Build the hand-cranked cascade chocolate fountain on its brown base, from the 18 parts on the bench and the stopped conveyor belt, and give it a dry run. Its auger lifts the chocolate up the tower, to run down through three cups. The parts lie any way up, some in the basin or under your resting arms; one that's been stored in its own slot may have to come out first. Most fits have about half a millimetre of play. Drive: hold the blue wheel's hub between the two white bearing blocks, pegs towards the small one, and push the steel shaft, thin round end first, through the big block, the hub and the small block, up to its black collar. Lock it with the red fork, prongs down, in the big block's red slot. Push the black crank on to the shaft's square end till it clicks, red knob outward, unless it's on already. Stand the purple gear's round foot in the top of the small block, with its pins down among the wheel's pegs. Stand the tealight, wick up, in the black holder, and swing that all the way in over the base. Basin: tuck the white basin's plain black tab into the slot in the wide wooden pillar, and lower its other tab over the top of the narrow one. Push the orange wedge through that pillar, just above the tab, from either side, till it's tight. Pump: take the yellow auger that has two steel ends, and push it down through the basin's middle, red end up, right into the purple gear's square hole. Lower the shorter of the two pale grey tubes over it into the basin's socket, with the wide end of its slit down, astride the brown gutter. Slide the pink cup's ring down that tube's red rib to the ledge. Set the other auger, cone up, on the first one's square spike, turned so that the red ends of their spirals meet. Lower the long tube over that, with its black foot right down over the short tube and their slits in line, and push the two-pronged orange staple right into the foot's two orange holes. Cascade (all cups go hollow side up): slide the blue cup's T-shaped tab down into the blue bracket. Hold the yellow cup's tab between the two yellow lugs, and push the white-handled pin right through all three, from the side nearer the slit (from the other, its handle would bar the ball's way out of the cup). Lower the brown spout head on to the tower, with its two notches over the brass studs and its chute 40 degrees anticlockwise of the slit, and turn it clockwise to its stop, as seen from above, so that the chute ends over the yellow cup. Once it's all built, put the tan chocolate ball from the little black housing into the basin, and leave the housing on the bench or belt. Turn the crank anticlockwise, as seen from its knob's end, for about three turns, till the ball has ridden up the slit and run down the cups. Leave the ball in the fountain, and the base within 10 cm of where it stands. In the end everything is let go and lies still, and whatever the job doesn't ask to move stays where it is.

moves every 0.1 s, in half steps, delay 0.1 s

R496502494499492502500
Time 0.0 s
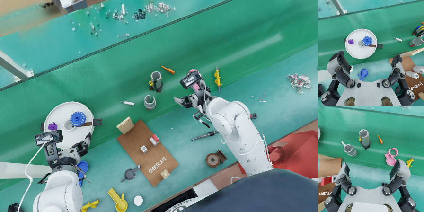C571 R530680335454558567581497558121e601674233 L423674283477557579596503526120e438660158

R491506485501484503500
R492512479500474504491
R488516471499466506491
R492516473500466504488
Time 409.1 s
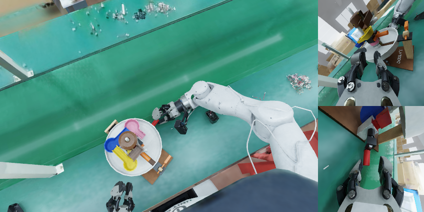C571 R497715309415533458452418533047e594644289 L474674244513504599579560487019e419625137

R487500510
R487500510
R486498512
R487498510
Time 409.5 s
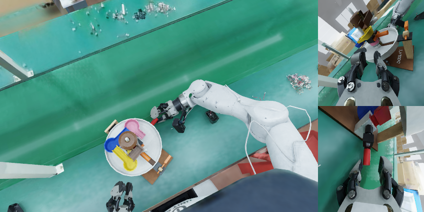C571 R494715311415533458452419533047e590645289 L474674244513504599579560487019e419625137

R487496510
R490494509
R489492511
R490490509
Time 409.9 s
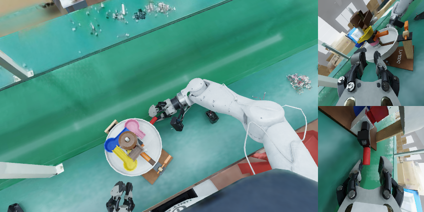C571 R493714313415533458452419533047e587645290 L474674244513504599579560487019e419625137

R490490509
R491490507
R491492505
R495496502
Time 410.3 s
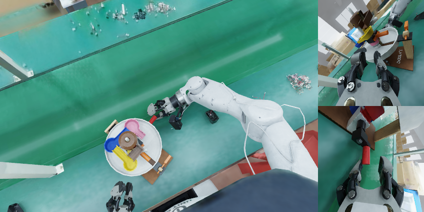C571 R491713314415533458452419533047e586644290 L474674244513504599579560487019e419625137

hold
hold
hold
hold
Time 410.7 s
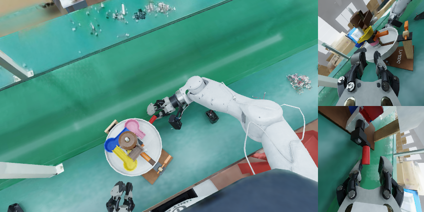C571 R491713314415533458452418533047e586644290 L474674244513504599579560487019e419625137

hold
hold
hold
hold
R496490505
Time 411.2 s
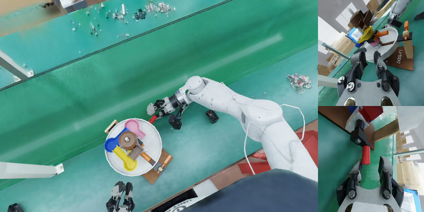C571 R491713314415533458453418533047e586644290 L474674244513504599579560487019e419625137

R491482507
R493474506
R498472504
R502470501
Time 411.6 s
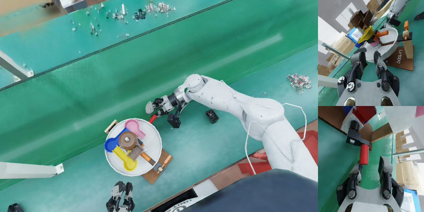C571 R489708315415533458453418533047e587642291 L474674244513504599579560487019e419625137

R503470497
R507470494
R509472493
R515476489
